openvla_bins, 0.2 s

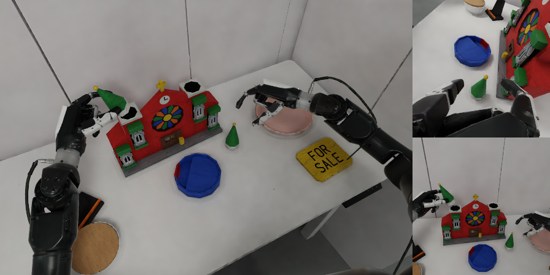R 120 -68 854, -70 68 21, -62 -73 29, 58, tips -11 111 179, -9 191 179, -9 118 108, -35 125 113, -59 129 105. L -220 -83 685, 86 -46 22, -51 -77 39, 36, tips 8 120 181, 8 179 179, 12 122 112, 39 125 116, 64 129 106. Camera 789, 0 -60 -80

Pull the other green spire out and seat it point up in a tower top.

131 134 148 123 143 119 143 128 128 128 128 128 128 128 128 128 128 128 128 128 128 128 128 120 140 115 117 136 40 128 128 128 128 128 128 128 128 128 128 128 128 128 128 128
